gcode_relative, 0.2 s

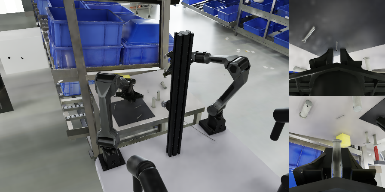R 306 -149 176, 63 35 -70, -49 87 -1, 13. L 345 63 17, 49 -31 -81, 53 85 -1, 15. Camera -811 448 870, 77 -31 -56, -38 -93 0

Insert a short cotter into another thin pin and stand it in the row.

T1 G91 G1 X0.0 Y0.0 Z0.0 A0.0 B0.0 C0.0 S0.0
T2 G91 G1 X0.2 Y-0.7 Z2.3 A-0.3 B-0.3 C-0.1 S10.5
